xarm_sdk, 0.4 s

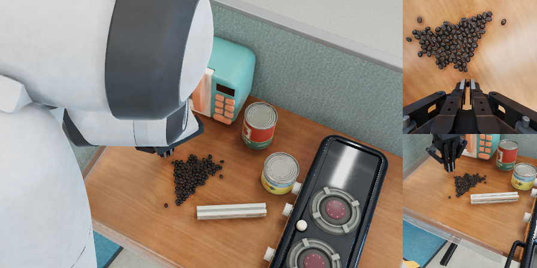R 388 126 37, 1 0 -100, -87 50 -1, 6. Camera 10 -169 851, 46 26 -85, 49 -87 0
arm.set_servo_cartesian([387.7, 126.3, 36.9, -179.6, 0.0, -120.1])
arm.set_gripper_position(61)

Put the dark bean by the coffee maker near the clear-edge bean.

arm.set_servo_cartesian([385.7, 125.0, 40.8, -179.9, -0.1, -120.1])
arm.set_gripper_position(2)
